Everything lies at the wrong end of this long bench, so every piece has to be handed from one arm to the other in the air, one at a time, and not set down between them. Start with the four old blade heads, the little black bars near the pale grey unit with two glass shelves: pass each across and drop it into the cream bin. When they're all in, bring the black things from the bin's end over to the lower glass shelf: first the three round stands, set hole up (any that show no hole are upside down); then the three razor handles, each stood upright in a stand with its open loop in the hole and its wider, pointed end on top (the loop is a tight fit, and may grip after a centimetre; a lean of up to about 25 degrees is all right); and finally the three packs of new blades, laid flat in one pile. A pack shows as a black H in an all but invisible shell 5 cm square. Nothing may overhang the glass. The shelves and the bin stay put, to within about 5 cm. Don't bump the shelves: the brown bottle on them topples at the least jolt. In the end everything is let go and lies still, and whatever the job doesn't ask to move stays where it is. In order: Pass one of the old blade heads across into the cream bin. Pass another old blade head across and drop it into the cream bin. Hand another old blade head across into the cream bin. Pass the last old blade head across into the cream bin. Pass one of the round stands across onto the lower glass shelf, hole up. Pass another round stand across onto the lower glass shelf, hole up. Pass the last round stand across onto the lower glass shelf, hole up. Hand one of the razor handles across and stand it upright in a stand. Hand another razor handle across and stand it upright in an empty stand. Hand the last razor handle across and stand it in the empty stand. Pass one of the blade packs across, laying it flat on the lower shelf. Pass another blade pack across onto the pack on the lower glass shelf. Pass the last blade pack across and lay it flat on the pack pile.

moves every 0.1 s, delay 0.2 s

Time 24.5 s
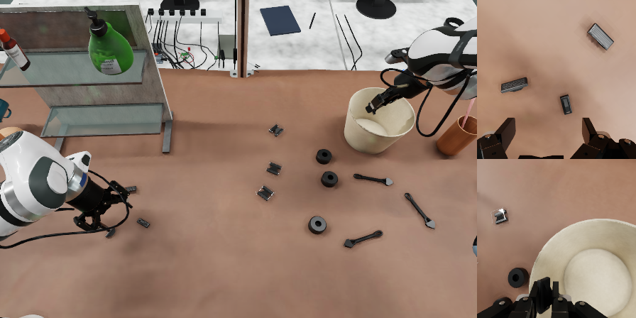C558 R606679408465592517584523550017e630563289 L418707325532594492562485577081e381552263

R516508512502498493490 L478525488493490505500
R513508512501498494490 L481525491494492505500
R512508512501498494490 L482524493495493505500
R511508511501498494490 L484521495496494504500
R509507510501498494490 L486516498497496504500
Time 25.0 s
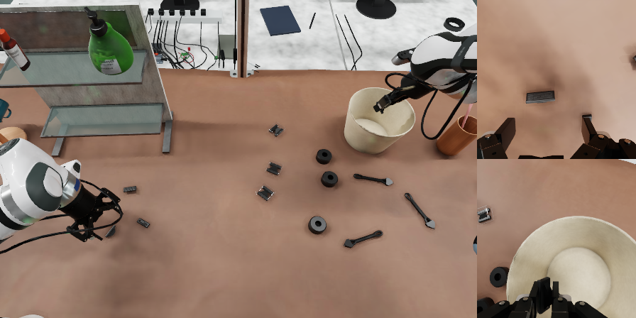C558 R612680410469593521585517550017e631564290 L412713321531594488551495586081e380553268

R507506509500498495531 L488514500498496504500
R506506508500498495531 L489513500499496504500
R505505508500498496531 L490514500499497504500
R505505508500498496520 L490515499498497504500
R505505508500498496508 L491513499498497503500
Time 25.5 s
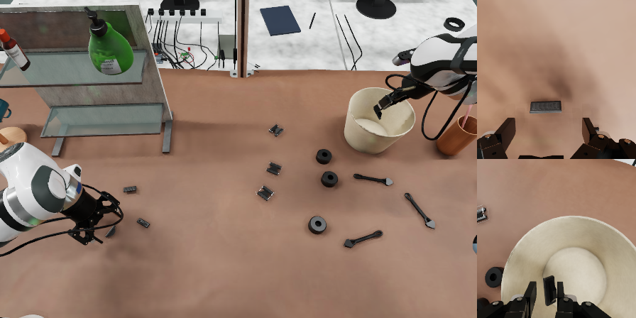C558 R613680410471593522585515550034e631564290 L410717321530594486548498588081e379555274

R505505508500498496500 L491510499499497503500
R505505508500498496500 L491508499499498503500
R504505508499498496500 L490506499500498503500
R502503508499499497500 L490505499500498503500
R499501507 L490504499500498503500
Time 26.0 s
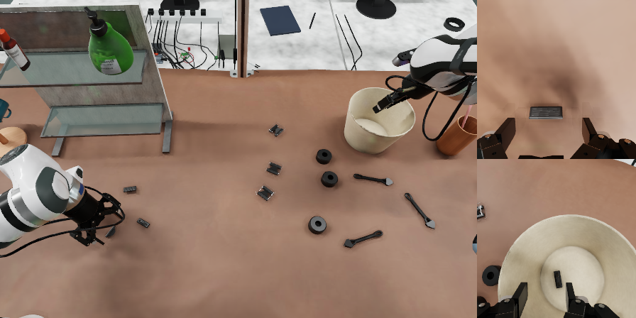C558 R614681410472593522585514551048e631564290 L410720321530594485547499588081e379556277

R498500506 L490504499500498503500
R497499505 L490504499500498503500
R497499504 L490504499500498503500
R497499504 L490504499500498503500
R497499504 L490504499
R497499504 L491504498
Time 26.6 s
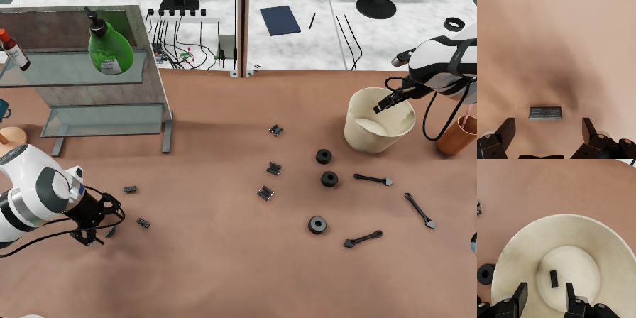C558 R616682411474594522585512552048e631565291 L410720321529595486546499589081e379556278

R497499504 L493504496
R497499503 L495503496
R497500502 L498502496
L499500496
L500500497
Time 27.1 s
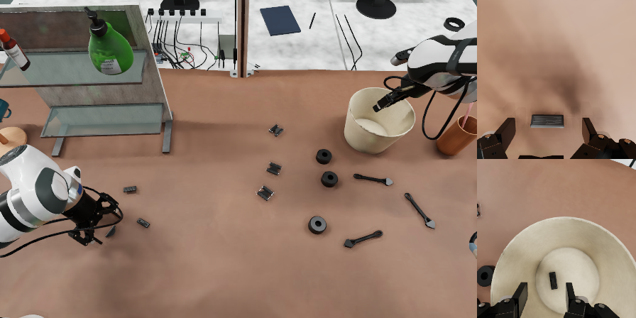C558 R615681412474594522585511552048e631565292 L408721321528595486545500590081e378556279

L500499497
R500499498 L500499497
R500499498 L500499497
L500499497
L500499497
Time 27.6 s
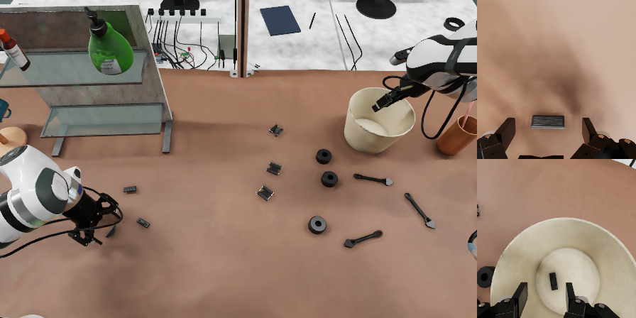C558 R615682413474594522585511551048e630565292 L408721321528595486545500590081e378557279

L500499497
L500499498
hold
hold
hold
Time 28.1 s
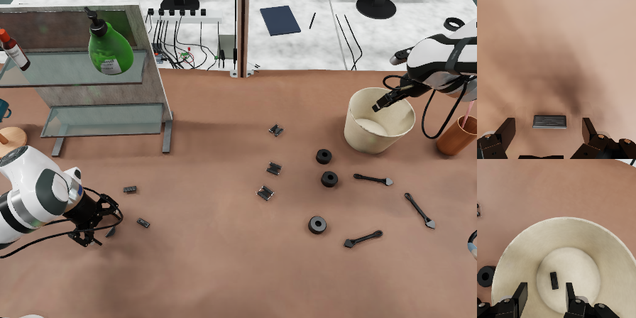C558 R615682412474594521585512551048e630565292 L408721321527595486545501589081e378557279

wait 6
R496498498500500501500 L502498499500500500460
R493497496499499502500 L505498499500500500460
R486495492497499503500 L505498499500501500460
R480492490496499505500 L504498499500501500460
R474488488495499507500 L502498500500500500460
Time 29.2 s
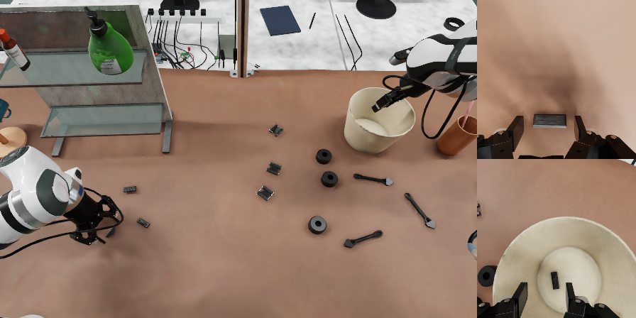C558 R614682412474594520585513551048e630565292 L408721320527595486545501589056e379556279

R469486486494499508500 L501498500500500500461
R466484485494499509500 L503488500502502499461
R464484485494499510500 L504479501503504498461
R463484486494500510500 L511467504506510497490
R463484487495500511500 L518457505508515496490
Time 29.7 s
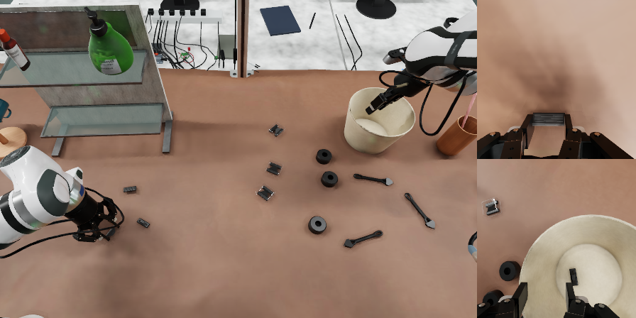C558 R607679407469594512583521552048e630565291 L409721321527595486546500589039e379556277

R470487491496500510500 L517461504508514496490
R469487490496500510500 L523463505510517496490
R467487489495500510500 L529467506511520496490
R472488492497501509500 L526476503509517497490
R469487491496501510500 L532476505509518496490
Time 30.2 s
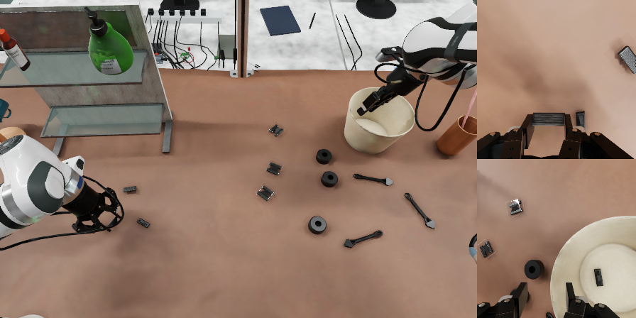C558 R598676403463593505580529552048e629564290 L413711324528596490556492583039e380552266

R467486490496501510500 L536474508510520495490
R472488492496501509500 L530478507508516495490
R470487491496500510500 L535474511509517494490
R467487490495500511500 L540472513510519493490
R472488493497500510500 L535476510508516493490
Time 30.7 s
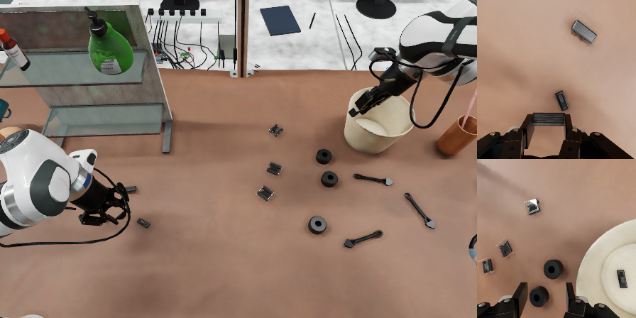C558 R590674399458591499578537550048e629564290 L421703326527596496572482567039e382551257

R469488492496501510500 L540473511509517493490
R467488491495501510500 L543471512510519493490
R471490493496501509500 L537476509508515493490
R469490493496500510500 L540473511509517493490
R466490493495500511500 L542471512510519493490
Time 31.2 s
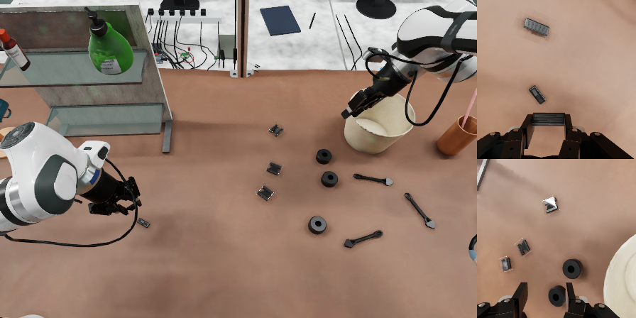C558 R583672395453588492575545549048e628564290 L430696330530595502583473549039e382551253

R471491495496501510500 L536476510508515493490
R468492496496501510500 L540473511509517493490
R465492495495501510500 L542472512510519493490
R460492492494500511500 L548471515512521493490
R457493492493500512500 L552471517513522493490
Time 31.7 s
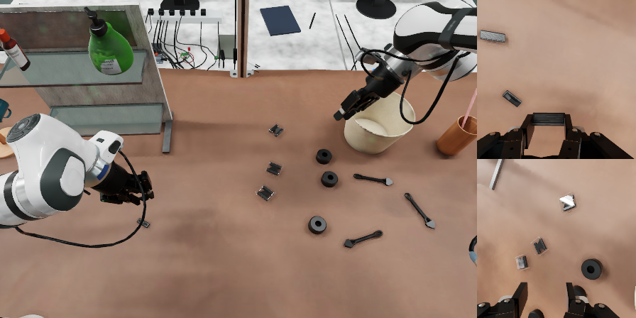C558 R576670390448584487572551547048e628564290 L440689334534594506589466529039e383551250

R456493492493500512500 L554475518514522494490
R457494492492500512500 L555480519515522495490
R457495492492500512500 L557488520515522496490
R457495493492500513500 L558495521514521497490
R457496493492501513500 L559501523513521498490
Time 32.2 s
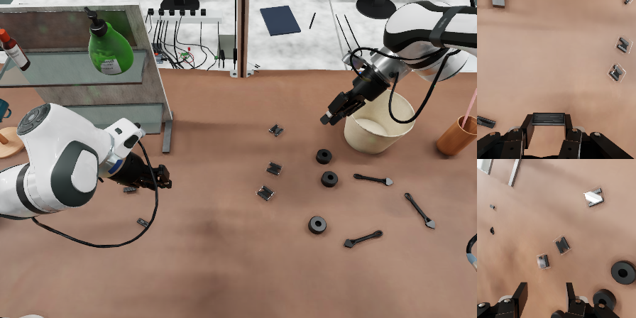C558 R563668384442578477566562543048e626566292 L455679340539591513592461495039e383551250

R457497493492501512500 L559505524513521499490
R457497493492501512500 L558506526513521500490
R457497493493500512500 L558507526513520500490
R456497493493500512500 L558507526513520500490
R457497493492501512500 L558507525514520499490
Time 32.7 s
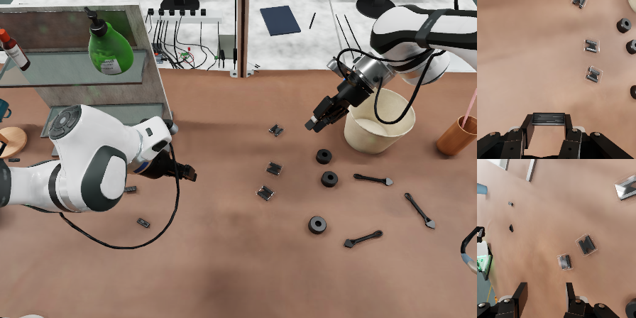C558 R552669379436570469560571538048e625568296 L471677346542588521588466465039e387552260

R457497493492501512500 L557507525514520499490
R457498493492501512500 L556508525514520500490
R457498493492501512500 L555509526514520501490
R457499493492501512500 L554509528514519501490
R459499494493501511500 L552510528514518501490
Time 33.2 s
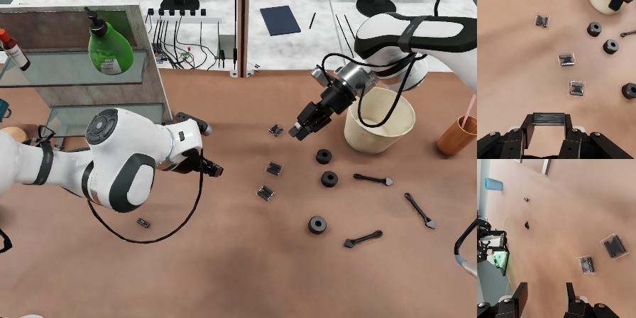C558 R540670373432562461553578532048e622572299 L489676352547584527576477440039e391556272

R462499495494502510500 L548511526513517502490
R468498498496503509500 L540511523511514502490
R472497500497503508500 L534511521509512502490
R476496503498503507500 L529510520508511501490
R479496504499504507500 L525510519507509501490
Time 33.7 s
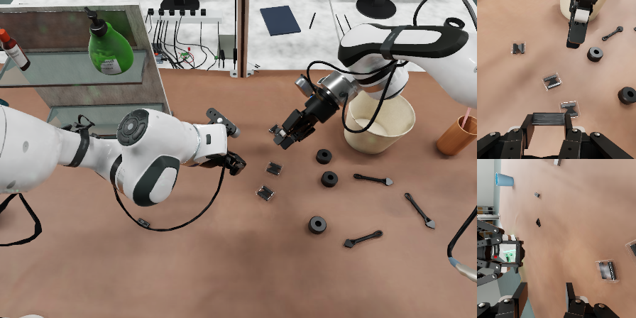C558 R530673368430555455548583528048e620576303 L504676357552580531563489423039e398562280

R480496505499504506500 L522511518507508501490
R481496506499504506500 L520511516506507502490
R482496507499504506500 L516512513504505502490
R482496508500505506500 L515511512504505502490
R482496508500505506500 L515511512504505501490
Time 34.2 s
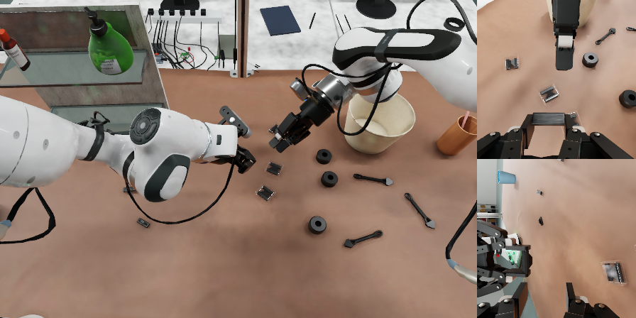C558 R527673366430554454547584527048e619577303 L510676360554578532556494417039e401564284

R482497507500505506500 L515511513504505501490
R482497507500505506500 L515512514504505501490
R483497508500505506500 L513512512503504501490
R485497509500505505500 L511512511503503501490
R486497509500505505500 L509512510502502501490
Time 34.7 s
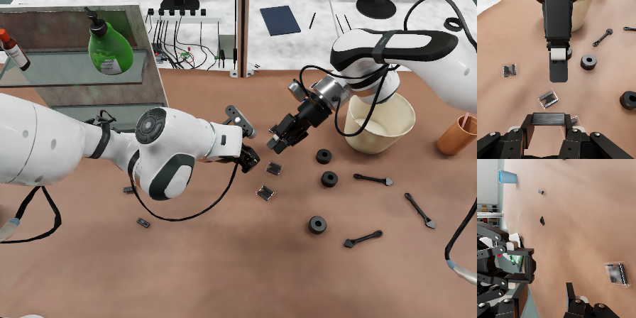C558 R525674365429553453546585526048e619577304 L513675362555577532552498415039e403566285

R486496510501505505500 L508512509502502501490
R486496510501505505500 L507511509
R486496510501505505500 L507511509
R486495509501505505500 L507511509
R486495509500505505500 L507511509
R489496507500504505500 L507511509
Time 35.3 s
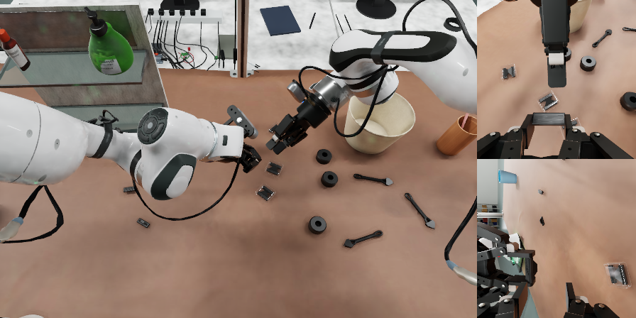C558 R525674365429553453546585526048e619577304 L514676362556577532552498414039e403566286

R491497507500503504500 L507511509
R492498507500503504500 L506511508
R492497507500503504500 L505509506
R492497507500503504500 L503505504
R492497507501503504500 L501501502
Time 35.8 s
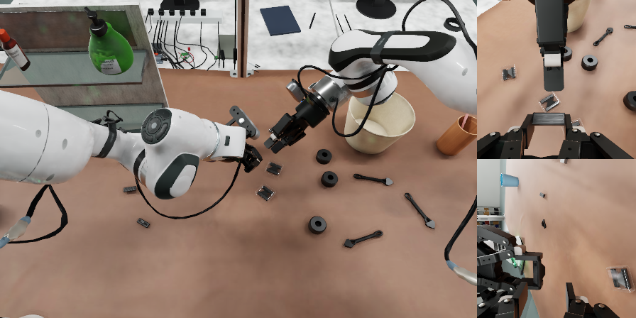C558 R524674366428552454546585525048e618577304 L515678363555577532550500414039e405568287

R492497507501503504500
R492497507501503504500 L499498500
R492496506500503504500
R492496506500503504500
R494497505500502504500
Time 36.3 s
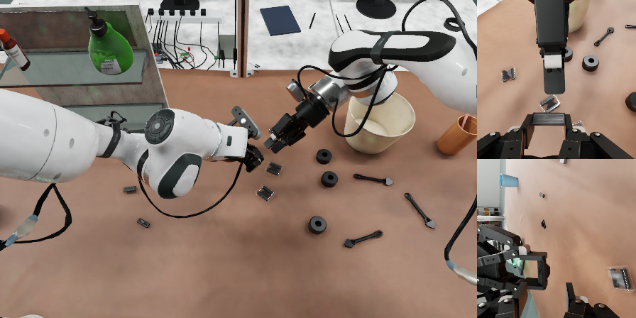C558 R523674366428552455546585525048e618577304 L516679364556577532550500413039e406569288

R495498505501502503500
R496498505501502503500
R496498505501501503500
R496498504500501503500
R496498504500501503500
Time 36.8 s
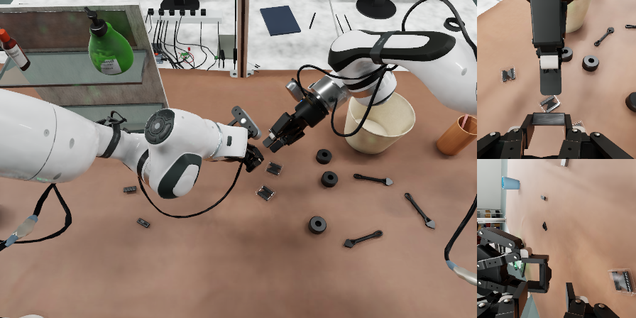C558 R523674366427552455545586525048e618577304 L516679364556577532550500414039e406569288

R496498504500501503500
R496498504500501503500
R496497503501501503500
R497497503501501503500
R498498503
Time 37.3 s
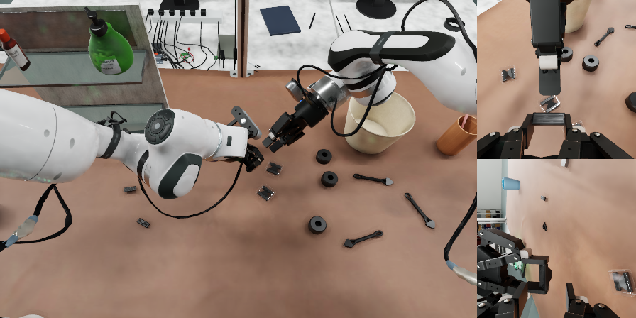C558 R522674367427551455545586525048e618578304 L516679364556577532550500414039e406569288

R500499502
R500499502
R500499502
R500499502
R500499502
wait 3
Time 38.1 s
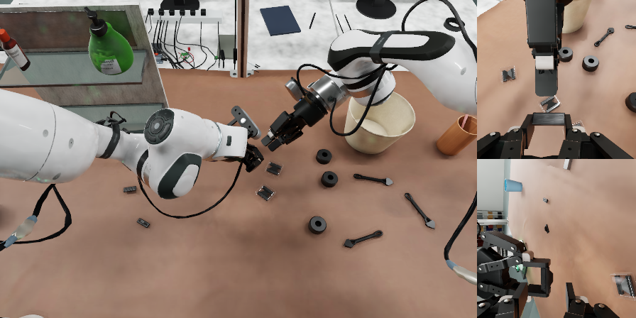C558 R522673367426550456544586525048e618578304 L516678364556577532550500414039e406569288

hold
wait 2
R498502497
R495504495
R490507492
R488509489
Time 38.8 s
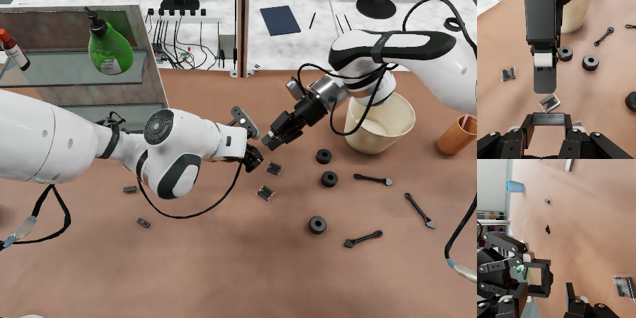C558 R521673368425550456543587525048e619578305 L516679364555577532550500414039e406569287

R489509490
R490508490
R491507491
R491506492
R491506492
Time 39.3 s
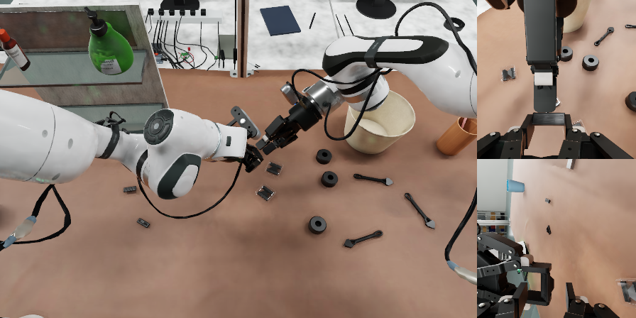C558 R518675365425549456542587525048e618579305 L516679364555577532550500414039e406569287

R491507492
R492507492
R494506493
R496505495
R498503497
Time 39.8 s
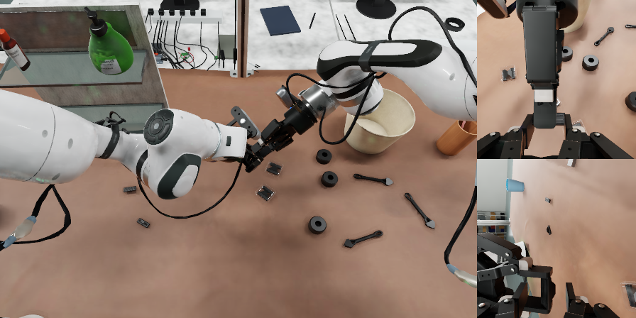C558 R515677363425549456542587525048e617579305 L516679364555577532550500414039e406569287

R499502497
R499502497
R499502497
R499502497
R499502497
R499502498
R500502498
hold
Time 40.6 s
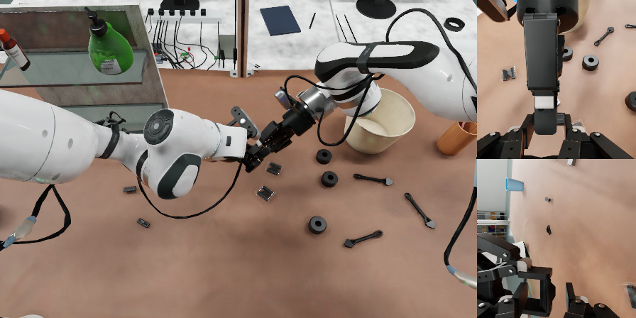C558 R514677363425549456543587525048e616579305 L516679364555577532550500414039e406569287

R502500500
R503500501
R503500501
R503500501500500499460
R503500500500500499460
R502500500500500499460
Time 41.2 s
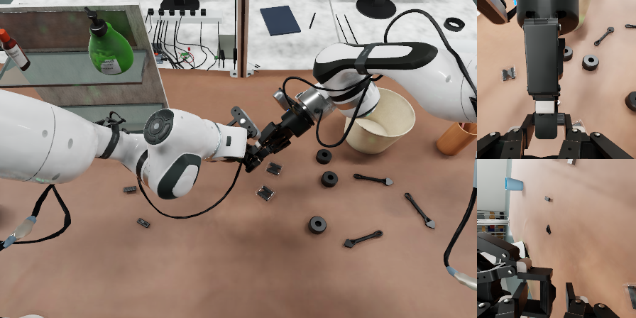C558 R513678362425549456543587525047e616579305 L516679364555577532550500414039e406569287

R502500500500500499470
R501499499500500500483
R501499499500500499483
R501499499500500499483 L501500500500500500540
L501499500500500500540
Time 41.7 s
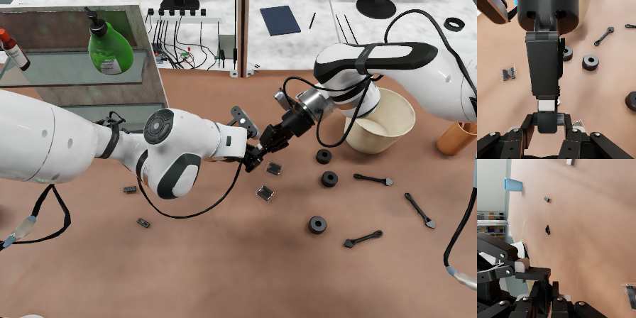C558 R513678363425550457543587525017e616579305 L515679364555577532550500414039e406568287

L501499500500500500540
L501499500500500500532
L495493497500500500521
R502498500 L489487494499499500509
R507495503 L478483491498497501500
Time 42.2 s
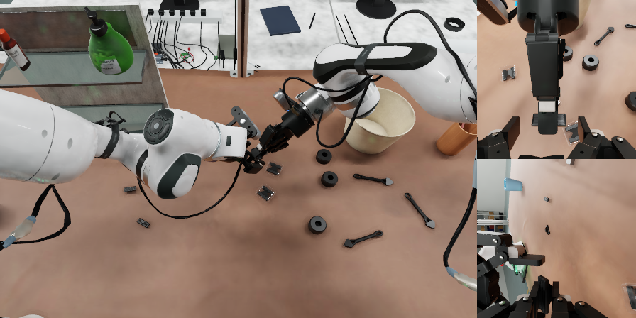C558 R513678362425550456543587525017e616579305 L515678364555577532550500414076e405568287

R511491506 L467481487497496502500
R522488511501500499490 L457488485495493502500
R530485514502500498490 L452495485493490503500
R539487516503500496490 L450505487492487503500
R546490516505500494490 L451512489492486503500
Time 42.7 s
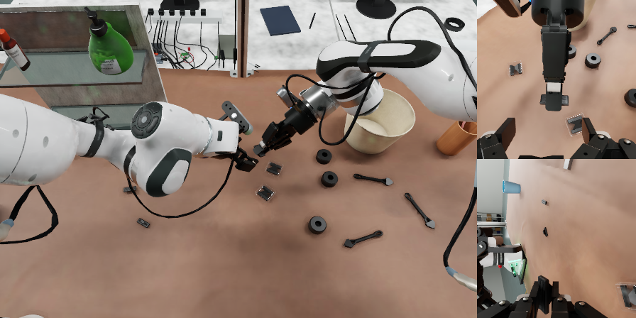C558 R516677365425551459544586526017e616578304 L508674363553578533554499416080e401564282

R550495515507499492490 L452516492492486503500
R553499512508498491490 L455517492491485503500
R553501512508498490490 L457517492491485503500
R552503512509498490490 L458516492491485503500
R552505514510499489490 L458515491492486504500
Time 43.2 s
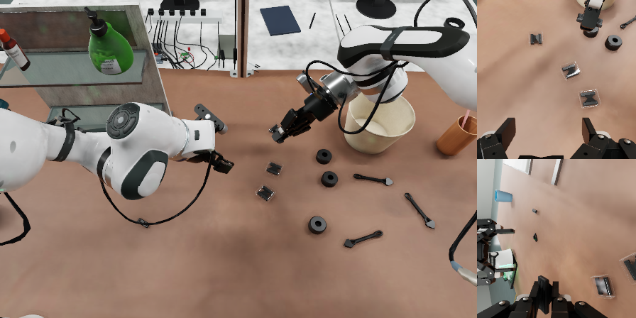C558 R530673374426558466550581530017e620574301 L491678361543584532567494426080e396559277

R552506515510499489490 L458515491492486504500
R552506515510499489490 L458515492492486504500
R551505515510499489490 L458515492492486504500
R552505515510499489490 L457515493493487504500
R552505515510499489490 L457515493493487504500
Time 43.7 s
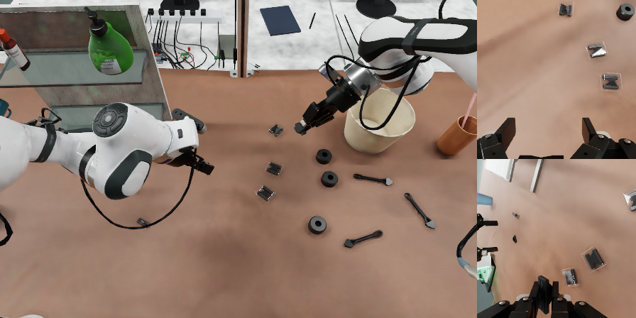C558 R547673382432569475559572537017e623569296 L475685360533590529580489441080e394558274

R552505515510499488490 L457515493493487504500
R551505515510499488490 L458515492493487504500
R551505516510499488490 L458515493493487504500
R551505516510499488490 L458515493493487504500
R551506516510499488490 L457515494493487505500
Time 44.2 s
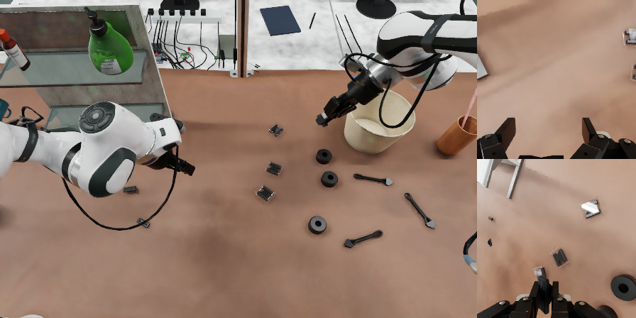C558 R563672389440578486568560543017e625566293 L459691359524594524590488457080e391557273

R551507516510499488490 L457515495493486505500
R551508516510499488490 L456515496493486505500
R551509516509499488490 L456515496493486504500
R551511516509499488490 L455515496493487504500
R550512516509499488490 L455516497493487504500
